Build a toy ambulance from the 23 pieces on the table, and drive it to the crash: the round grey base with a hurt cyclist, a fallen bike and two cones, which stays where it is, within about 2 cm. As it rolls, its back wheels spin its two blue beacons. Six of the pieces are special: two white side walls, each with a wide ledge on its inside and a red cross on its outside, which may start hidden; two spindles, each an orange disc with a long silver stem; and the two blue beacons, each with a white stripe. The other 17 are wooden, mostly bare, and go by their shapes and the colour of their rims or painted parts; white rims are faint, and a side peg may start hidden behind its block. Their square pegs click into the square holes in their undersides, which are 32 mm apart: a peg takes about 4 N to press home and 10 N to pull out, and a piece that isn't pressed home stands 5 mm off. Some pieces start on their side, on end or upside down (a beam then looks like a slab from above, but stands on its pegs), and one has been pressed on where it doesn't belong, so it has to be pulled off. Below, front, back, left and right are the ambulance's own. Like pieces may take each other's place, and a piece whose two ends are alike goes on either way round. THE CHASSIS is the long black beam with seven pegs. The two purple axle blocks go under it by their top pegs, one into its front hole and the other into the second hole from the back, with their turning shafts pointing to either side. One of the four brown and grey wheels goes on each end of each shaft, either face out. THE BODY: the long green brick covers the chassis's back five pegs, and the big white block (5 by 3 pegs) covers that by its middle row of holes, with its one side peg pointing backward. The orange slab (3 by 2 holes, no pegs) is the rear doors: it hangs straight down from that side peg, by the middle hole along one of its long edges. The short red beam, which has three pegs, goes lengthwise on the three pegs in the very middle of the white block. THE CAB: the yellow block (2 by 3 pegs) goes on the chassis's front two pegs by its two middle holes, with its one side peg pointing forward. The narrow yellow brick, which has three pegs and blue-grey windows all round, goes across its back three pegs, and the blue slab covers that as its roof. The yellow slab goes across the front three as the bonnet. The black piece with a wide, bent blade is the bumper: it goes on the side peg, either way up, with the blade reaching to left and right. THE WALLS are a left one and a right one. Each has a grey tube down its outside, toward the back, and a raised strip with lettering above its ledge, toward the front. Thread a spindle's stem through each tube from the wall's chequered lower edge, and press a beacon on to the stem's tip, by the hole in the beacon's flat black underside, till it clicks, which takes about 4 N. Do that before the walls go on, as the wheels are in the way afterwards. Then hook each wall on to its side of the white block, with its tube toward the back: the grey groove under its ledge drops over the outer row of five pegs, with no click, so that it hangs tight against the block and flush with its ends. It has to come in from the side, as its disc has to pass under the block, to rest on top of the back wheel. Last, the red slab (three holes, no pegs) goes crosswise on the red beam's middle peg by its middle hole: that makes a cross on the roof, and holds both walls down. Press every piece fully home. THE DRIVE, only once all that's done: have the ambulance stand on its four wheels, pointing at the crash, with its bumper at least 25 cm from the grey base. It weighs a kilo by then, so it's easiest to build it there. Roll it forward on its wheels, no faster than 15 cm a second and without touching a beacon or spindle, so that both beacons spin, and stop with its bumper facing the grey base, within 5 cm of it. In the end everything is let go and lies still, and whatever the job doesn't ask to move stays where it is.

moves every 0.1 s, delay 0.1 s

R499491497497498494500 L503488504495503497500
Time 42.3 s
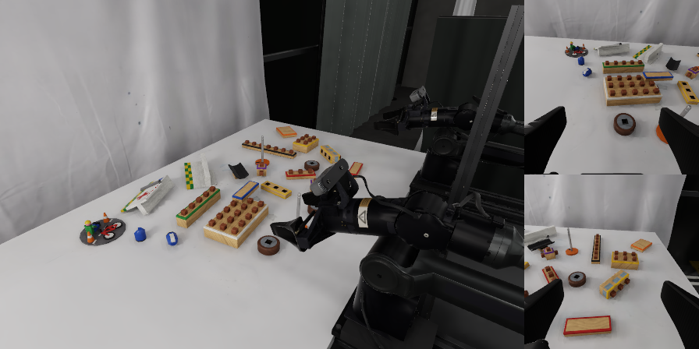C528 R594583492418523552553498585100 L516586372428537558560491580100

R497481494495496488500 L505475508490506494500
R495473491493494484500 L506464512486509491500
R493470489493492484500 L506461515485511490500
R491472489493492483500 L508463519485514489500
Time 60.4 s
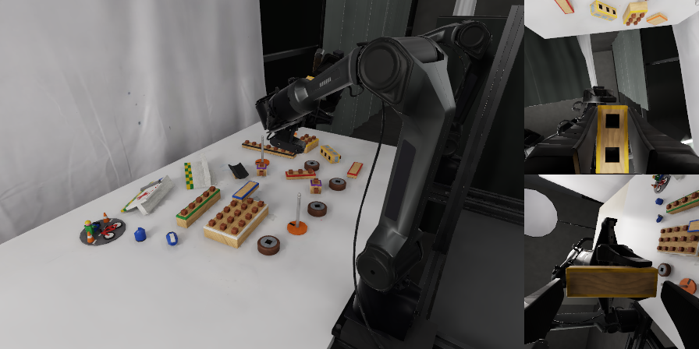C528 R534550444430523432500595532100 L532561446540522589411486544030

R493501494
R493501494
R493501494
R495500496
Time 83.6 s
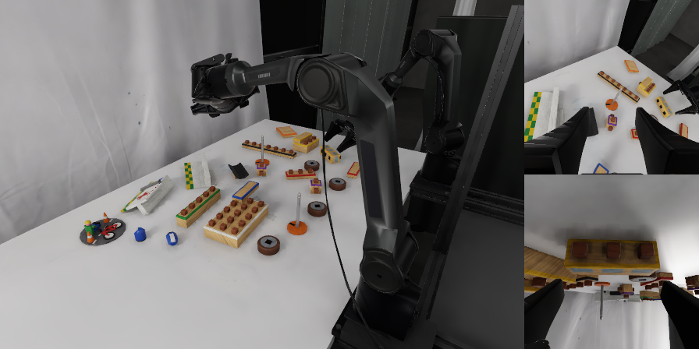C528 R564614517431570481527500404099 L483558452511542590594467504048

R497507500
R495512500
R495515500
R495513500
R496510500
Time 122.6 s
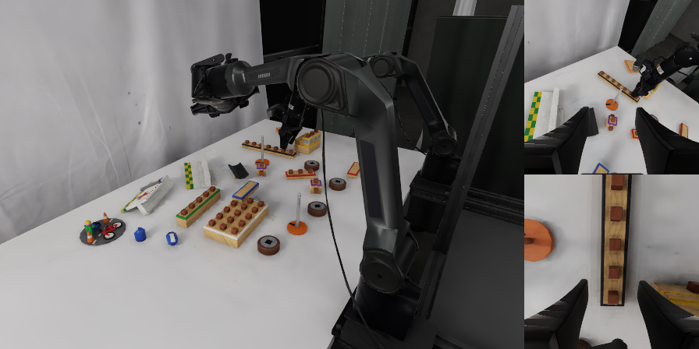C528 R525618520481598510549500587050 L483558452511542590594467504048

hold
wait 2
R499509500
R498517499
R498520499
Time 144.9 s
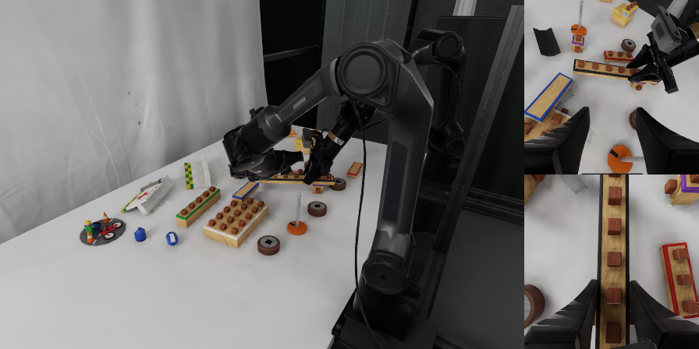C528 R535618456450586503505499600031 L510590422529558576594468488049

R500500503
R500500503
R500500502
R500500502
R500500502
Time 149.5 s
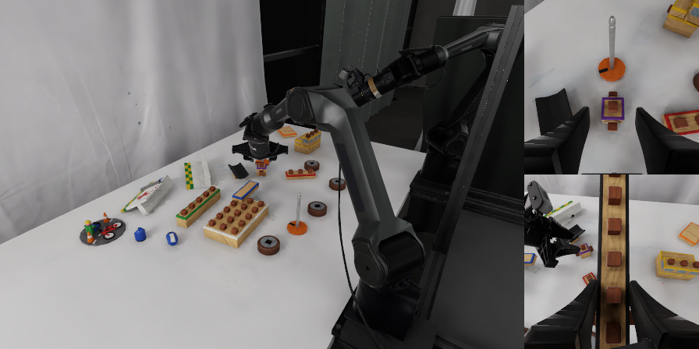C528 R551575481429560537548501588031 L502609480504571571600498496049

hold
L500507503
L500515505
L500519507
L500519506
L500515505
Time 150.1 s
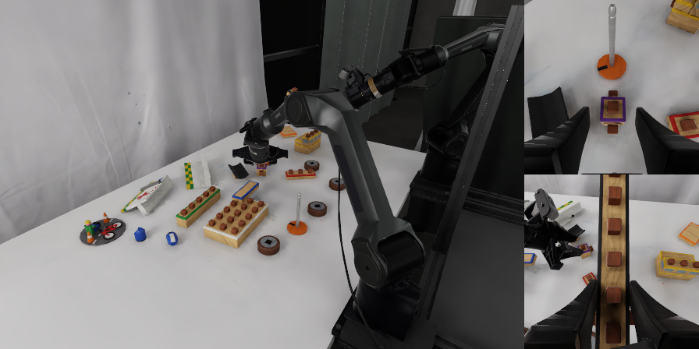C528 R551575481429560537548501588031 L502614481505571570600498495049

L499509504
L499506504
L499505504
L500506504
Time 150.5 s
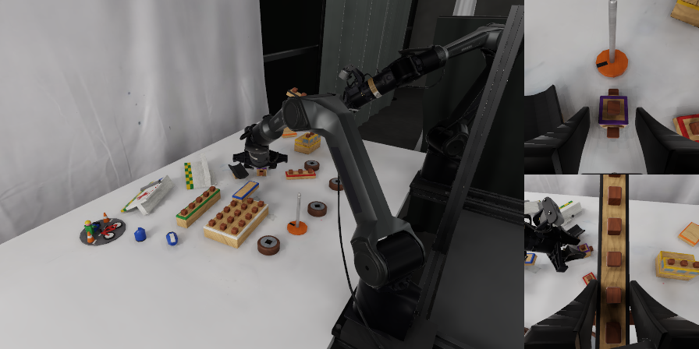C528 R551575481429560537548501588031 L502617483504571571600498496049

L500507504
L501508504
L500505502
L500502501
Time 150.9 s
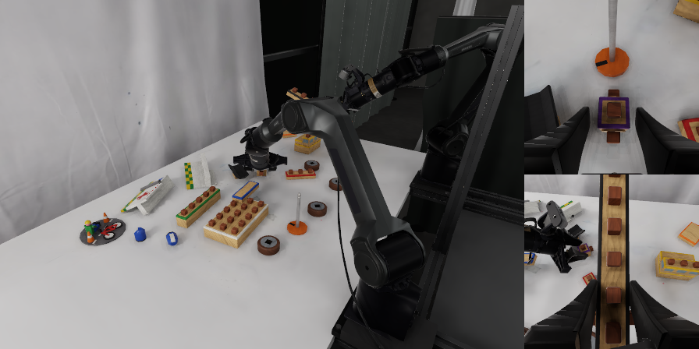C528 R551575481429560537548501588031 L502620484504571571600498496049

hold
hold
L500500500500500500460
L499500500500500500460
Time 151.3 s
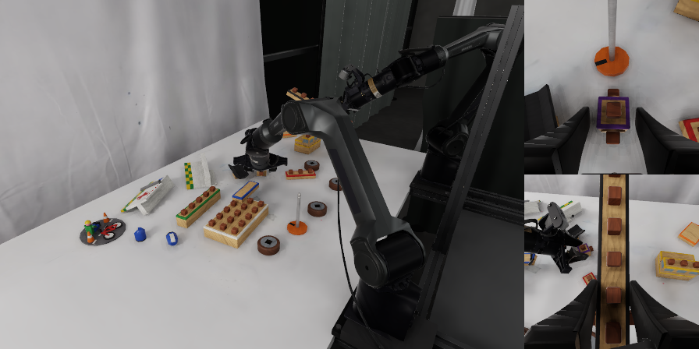C528 R551575481429560537548501588031 L502620484504571571600498496042

L500500500500500500465
L500499501500500500470
L500499500500500500470
L500499500500500500470
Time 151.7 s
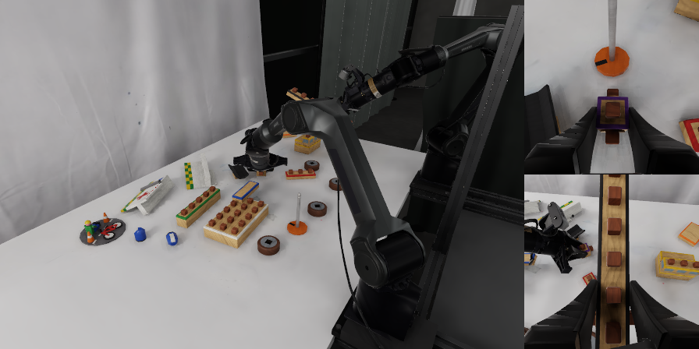C528 R551575481429560537548501588031 L502620484504571571600498496031

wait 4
L499487499
L498474499
L487463491501493499490
L477454483503488499490
L470462474503484498490
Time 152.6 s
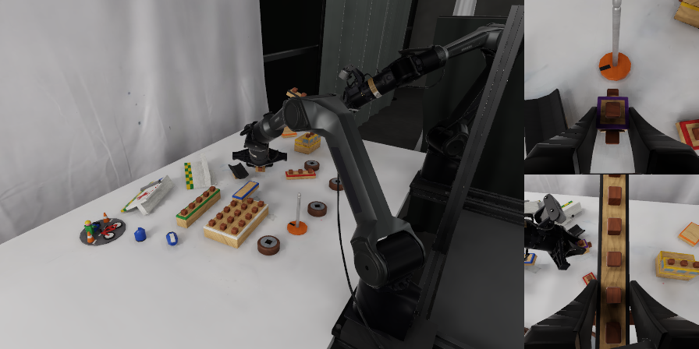C528 R551575481429560537548501588031 L500612483501570571600499499031

L465474467502482498490
L465484468502482498490
L467486467502482498490
L468485466502482498490
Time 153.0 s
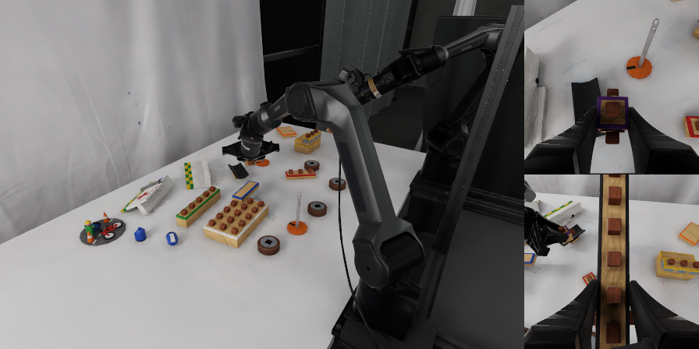C528 R551575481429560537548501588031 L491606473490570571599498516031

L471485468502483498490
L471486466503482498490
L471487463503481499490
L473488464502482499490
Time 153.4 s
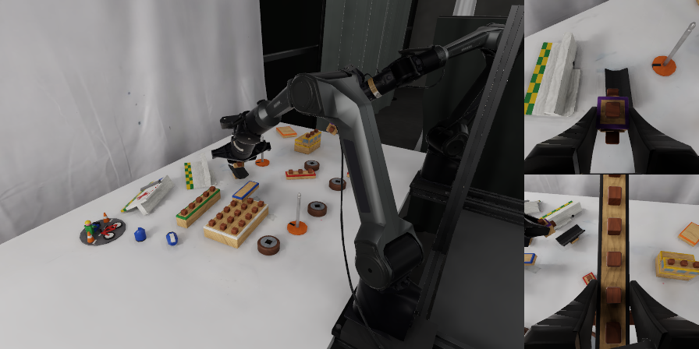C528 R551575481429560537548501588031 L483602463479569569594496534031

L474489462502482499490
L475489460502482499490
L477491461502483499490
L478492459502482499490
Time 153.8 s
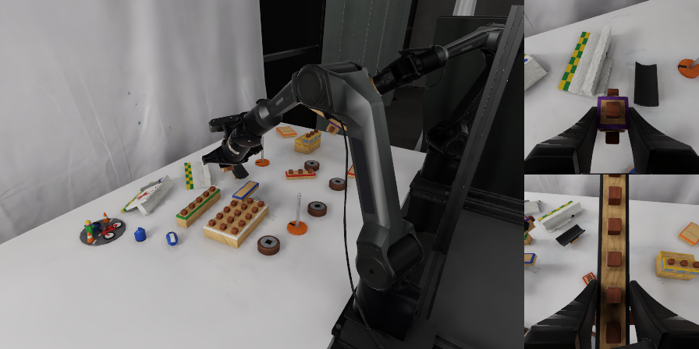C528 R551575481429560537548501588031 L476600453468569565588495547031

L479493457502481499490
L481494458502482499490
L482495456502482499490
L483495454502482499490
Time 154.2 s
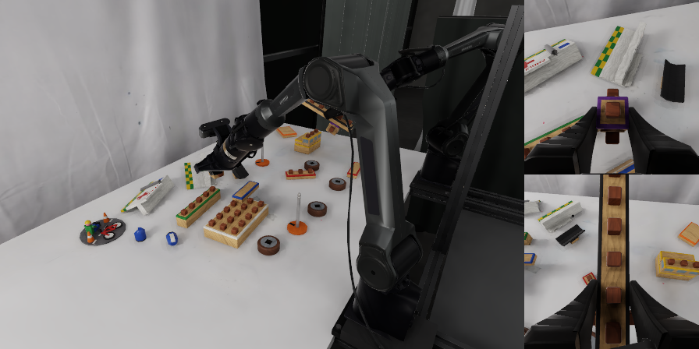C528 R551575481429560537548501588031 L470599439457569559577494564031

L485496454502482499490
L487497453502482499490
L489498452502482500490
L490499452501482500490
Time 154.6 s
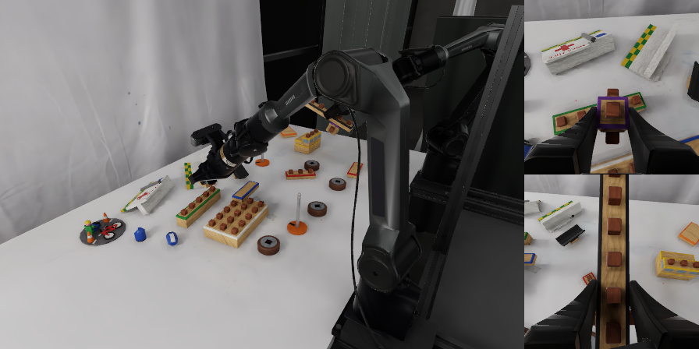C528 R551575481429560537548501588031 L467598425448569550565493576031

L492501451501482500490
L494502451501482500490
L495502450501482500490
L497503450500483501490
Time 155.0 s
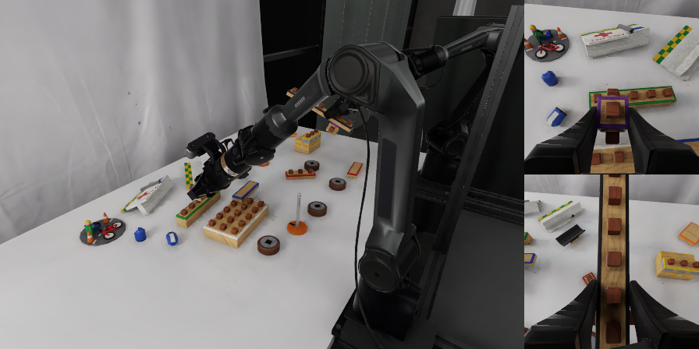C528 R551575481429560537548501588031 L466599410440569540549492587031

L498504449500483501490
L500504449499483501490
L500502464500488501490
L501503464499488501490
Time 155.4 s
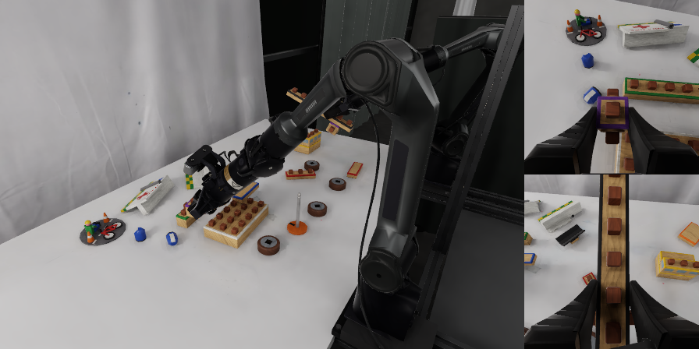C528 R551575481429560537548501588031 L466601396434570529535493594031

L503505461499487501490
L505506453498485500490
L503504464499488500490
L505506465499488500490
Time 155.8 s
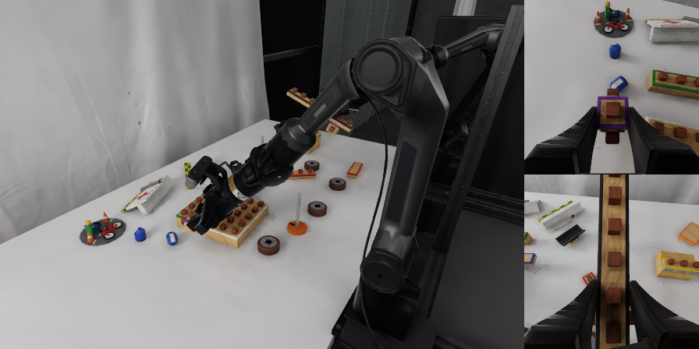C528 R551575481429560537548501588031 L467603385432570520523495597031

L507508464498488500490
L508510462498488500490
L507509466498489500490
L504511476499492501490
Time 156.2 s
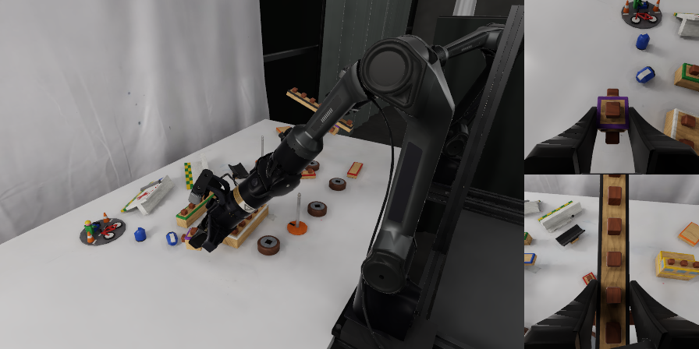C528 R551575481429560537548501588031 L470607376431572511512497599031

L502512485499495502490
L500513490499497501490
L500514493
L501513493
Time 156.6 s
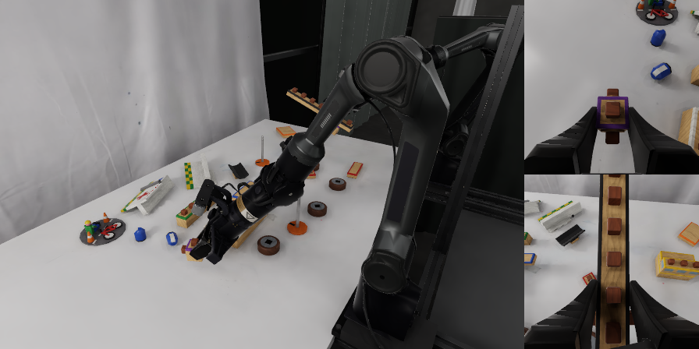C528 R551575481429560537548501588031 L470610373430571508509497600031

L501512493
L501512493
L501512493
L501511493
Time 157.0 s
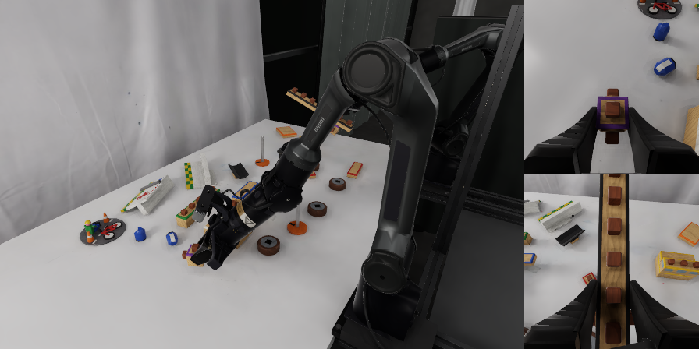C528 R551575481429560537548501588031 L470613373430571508509497600031

L501507493
L501505493
L501503494
L501503494
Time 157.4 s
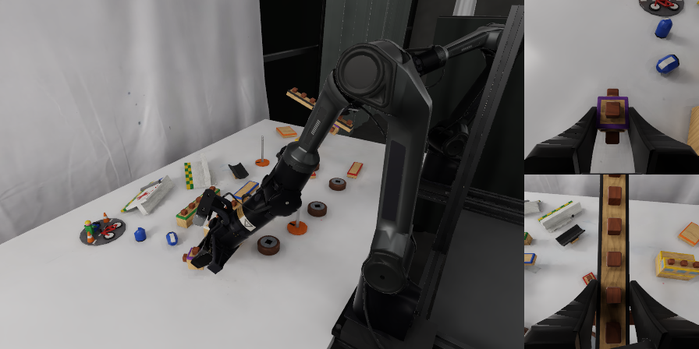C528 R551575481429560537548501588031 L470614373430571508509497600031

L501503494
L501504494
L501503495
L500502497
hold
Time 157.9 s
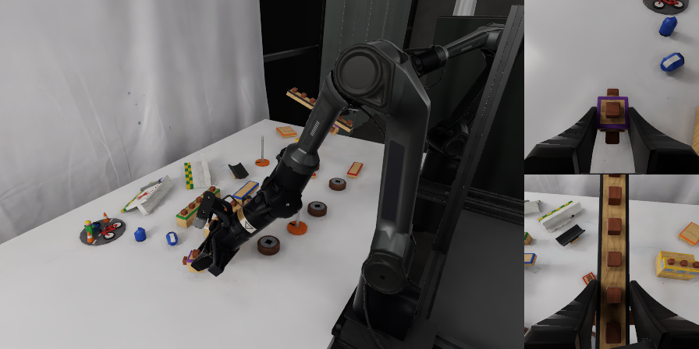C528 R551575481429560537548501588031 L471615371430571507508498600031

hold
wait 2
L500504501
L500507501
L500509502500500501490
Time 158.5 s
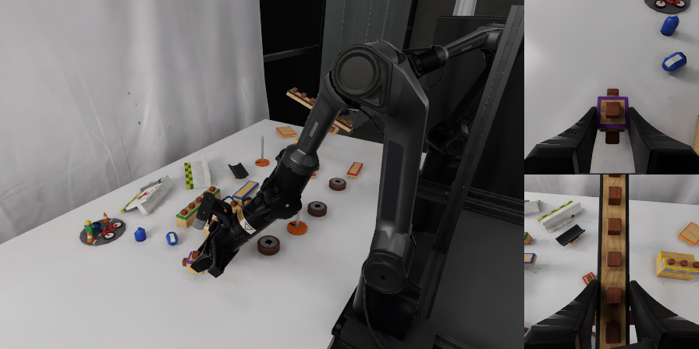C528 R551575481429560537548501588031 L470616371430571506507498600031

L500509503
L500509503
L501508504501502501490
L501507505
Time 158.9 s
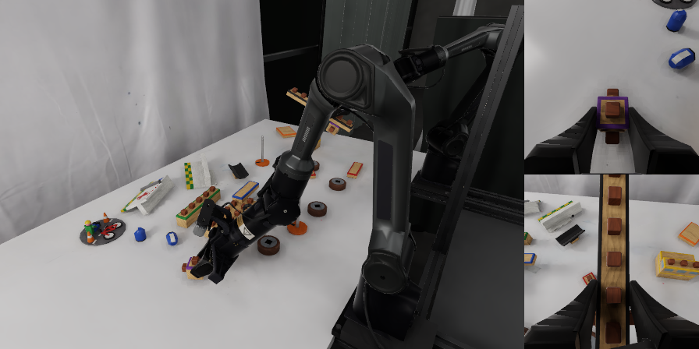C528 R551575481429560537548501588031 L470619370429571505506498600031

L501504505
L501502503
L501501502
L501501502
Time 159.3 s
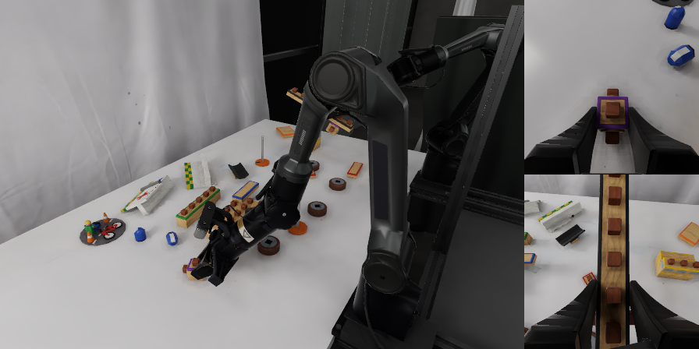C528 R551575481429560537548501588031 L470620371429570507507498600031

L501500502
L501501502
L501501502
L501500502
L501500502
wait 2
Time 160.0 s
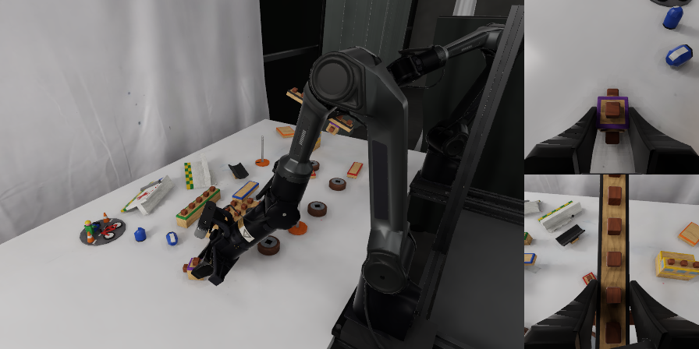C528 R551575481429560537548501588031 L470620372429570507508498600031

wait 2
L501501500500500500519
L501500500500500500519
L500500500500500500516
hold
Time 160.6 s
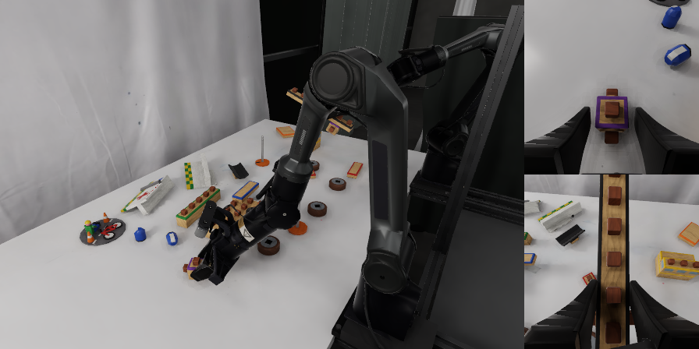C528 R551575481429560537548501588031 L470620372429570507508498600048

hold
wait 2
R498505497504495496490 L505488499
R496510493508490492490 L510476498
R495515491512487489490 L513467506503500499500
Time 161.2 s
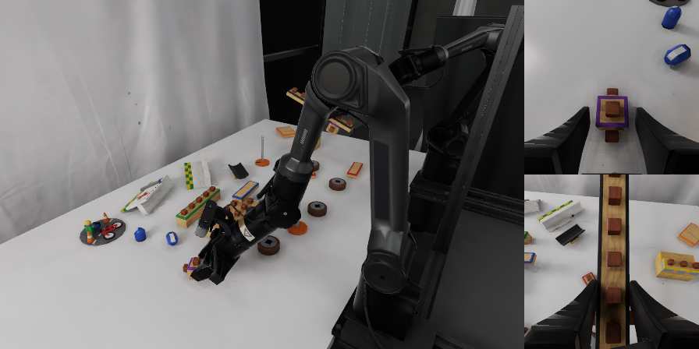C528 R551575481429560537546499589031 L471618372429570507508498600048

R494519489512486487490 L514463514506501498500
R495514491508490491490 L511474514506501498500
R495513493507491492490 L506481526509502497500
R495512493507491492490 L502487536513502496500
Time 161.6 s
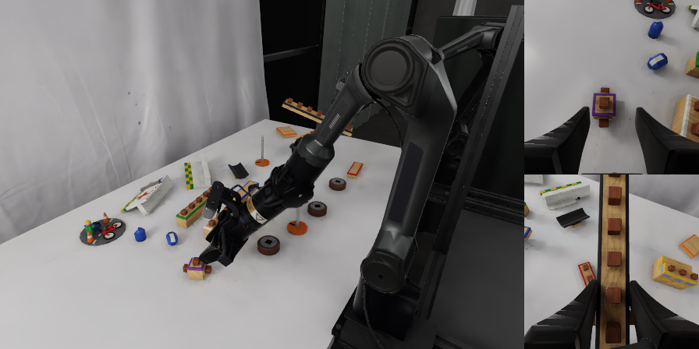C528 R550580479432564536532482593031 L475609375431572511508493599048

R495513492507491492490 L500487541515502496500
R495513491507490492490 L501487543516502495500
R494513491507490492490 L503488545517502494500
R494512492507490492490 L504489543516502493500
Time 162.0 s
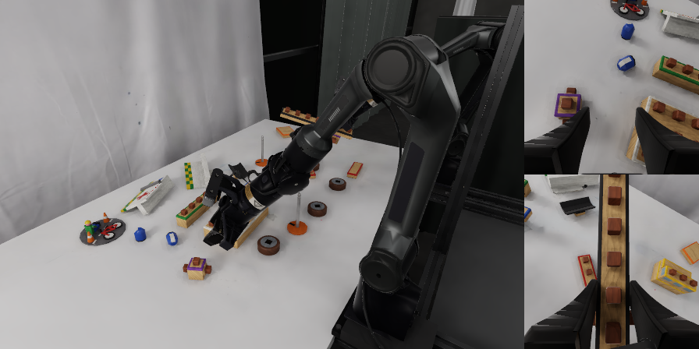C528 R550584477435567535521471594031 L476606388436573524511477597048

R494512492507490492490 L507490544515502492500
R494512491507489492490 L509491545514503491500
R493510491507490493490 L510492543513502491500
R493510491507490493490 L512491542513503491500
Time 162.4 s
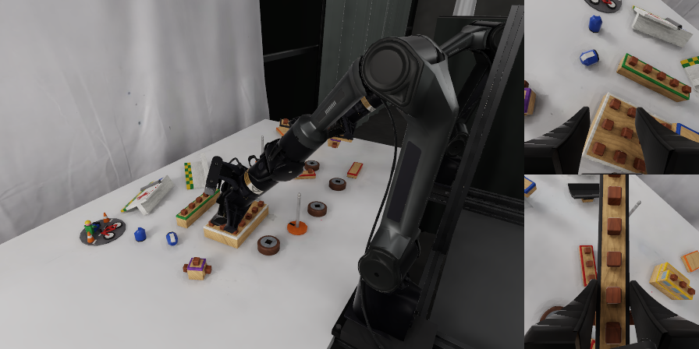C528 R550589476438570534507461592031 L478604401443573537510462592048

R493510490506490493490 L513490543514503490500
R494510491507490493490 L514489543514503489500
R494511492507490493490 L517488544513503488500
R495512492507490492490 L520488543511503487500
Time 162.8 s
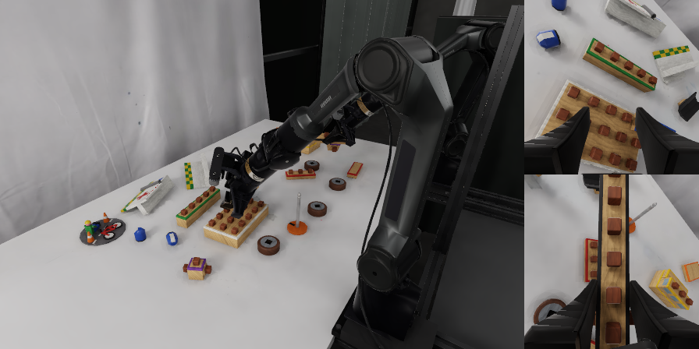C528 R549592474440573533493454588031 L483601414452573549509449586048

R495511493507490493490 L520488541510502487500
R495510493507489493490 L523488539508502486500
R495511493507490493490 L525488538507503486500
R495511492507490493490 L526489536506503486500
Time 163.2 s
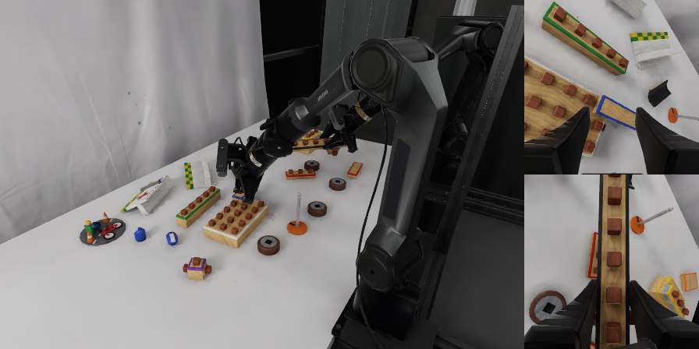C528 R549596472443575533479448583031 L490598426464574557502440580048

R495507494504493495490 L527488535506503486500
R496503496502496498490 L529488534505503485500
R496500497 L530488533505504485500
R496500498 L532487531504504485500
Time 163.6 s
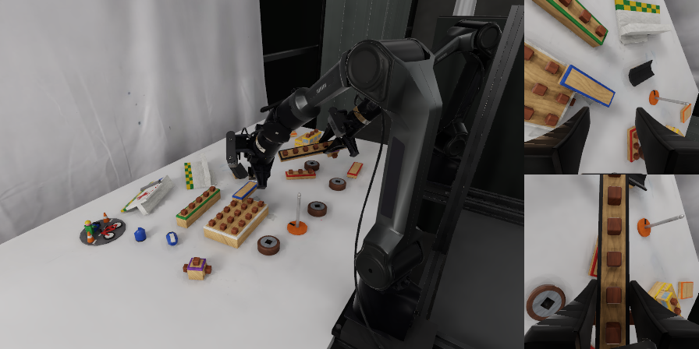C528 R549598471444576533472445579031 L498595437478575562494435576048

R496500498 L534487530503504485500
R496500498 L535486529502502484500
R497500498 L537486527501502484500
R498500498 L538486525500503484500
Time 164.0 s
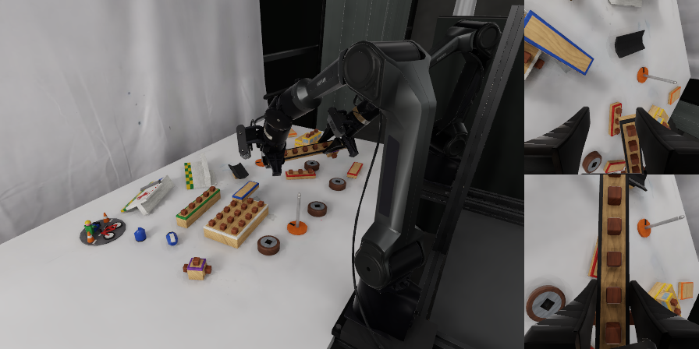C528 R548598471444576533472445579031 L508592446491576565486435574048

R499500498 L538487523499503484500
L539487521498503484500
L537488517497502486500
L534489514496502487500
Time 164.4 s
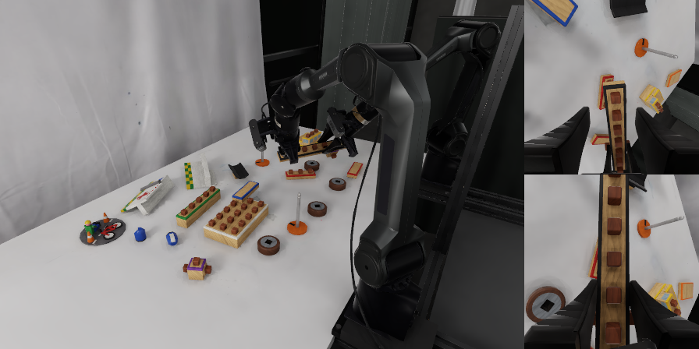C528 R548598471444576533472445579031 L521588454508577563476440576048

L528491511496501490500
L519498511497501493500
L512504510498501496500
L508506510
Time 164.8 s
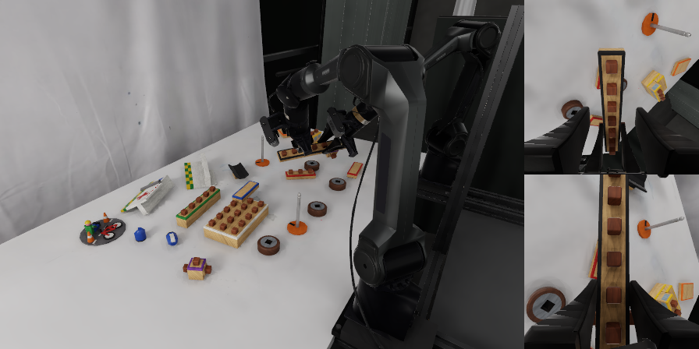C528 R548598471444576532472445579031 L528587457515578560471445579048

L506505509
L505503509
L504501509501499499500
L503501510
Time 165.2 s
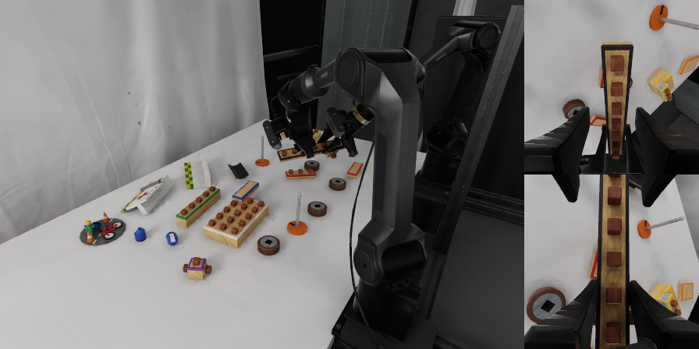C528 R548598471444576532472445579031 L531591458517579558472447580048

L502500511
L501499509
L500497508
L500495506
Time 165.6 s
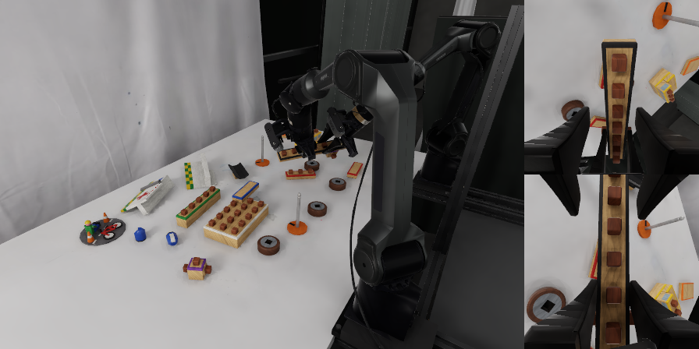C528 R548598471444576532472445579031 L531592460517580558472448580048

L499494506
L499494505
L499494505
L500495504
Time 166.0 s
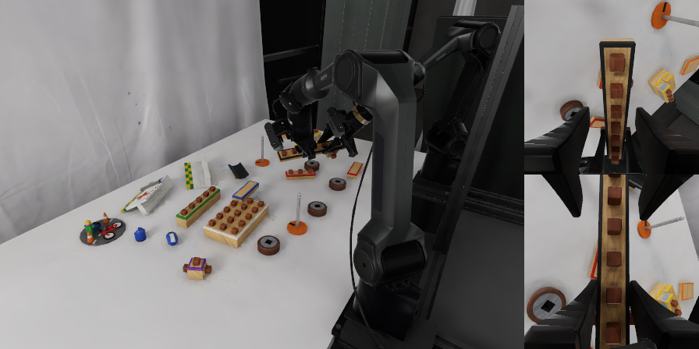C528 R548598471444576532472445579031 L531592460517579559471447580048

L500497503
L500498501
hold
hold
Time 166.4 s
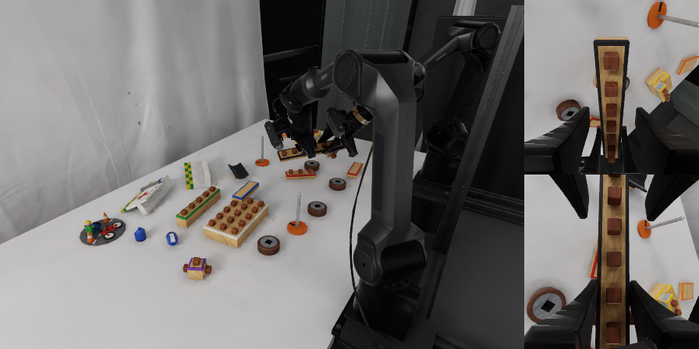C528 R548598471444576532472445579031 L531591461517579560471446579048

hold
L500504505
L500509509501499501500
L501514511
L502515510
L502513508500499500500
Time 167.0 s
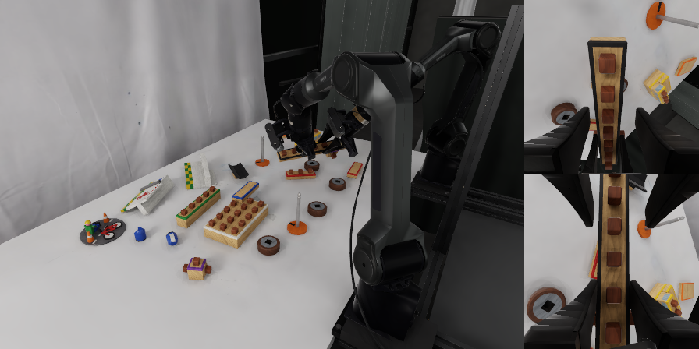C528 R548598471444576532472445579031 L532594464515578561470445578048

L502510507
L501508506
L501508506
L501508506
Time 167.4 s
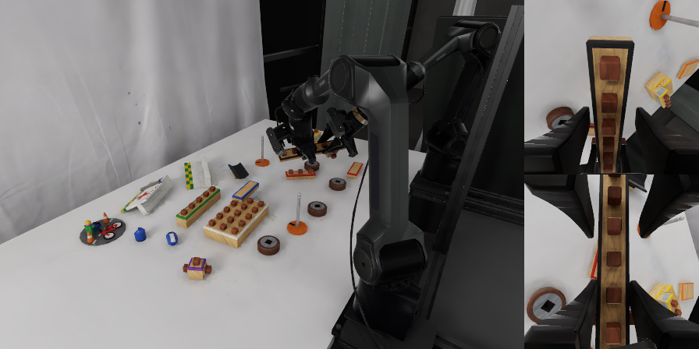C528 R548598471444576532472445579031 L532597466515578561468445578048

L502508506
L501506504
L501504502
L500502500
